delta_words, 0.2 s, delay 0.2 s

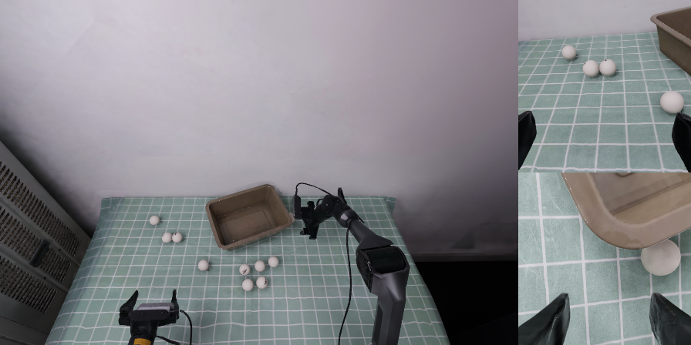R 193 872 538, -28 93 23, 4 -23 97, 55. L -283 795 248, -8 34 94, 99 10 5, 100. Camera 950, 2 73 68, 100 -2 0

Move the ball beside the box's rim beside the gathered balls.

R left 19 up 2 away 65 tipaway 3 ccw 8 tipleft 2 open 1 L right 0
